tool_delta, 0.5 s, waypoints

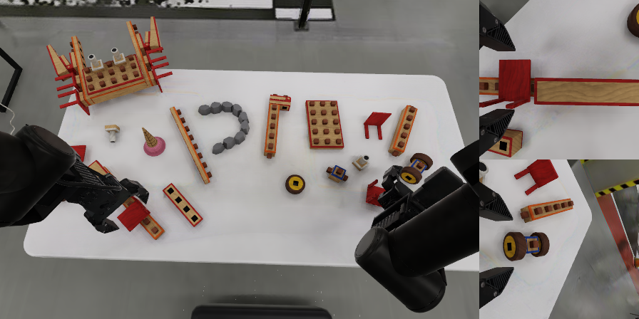R 430 675 228, 57 57 59, 69 5 -72, 65. L -268 684 146, 3 100 -3, 68 0 73, 79. Camera 740, 0 92 39, 100 0 0

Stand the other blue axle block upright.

R506461461503456554496 L500500500500500500501
